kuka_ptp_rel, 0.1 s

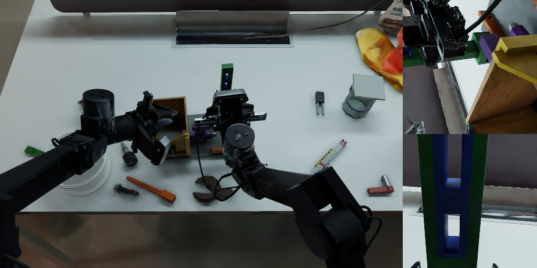R joints 32 129 74 56 25 -1, 547 -29 127, 99 16 -1, 16 -99 0, 42. L joints -12 103 64 10 39 109, 457 103 150, 53 -75 -39, -26 29 -92, 25. Camera -4 -5 852, 51 4 -86, 6 -100 0

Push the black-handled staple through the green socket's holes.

R: PTP_REL {A1 0.01, A2 0.10, A3 0.11, A4 0.00, A5 0.03, A6 0.00}
R: GRIP(43.6)
L: GRIP(25.2)
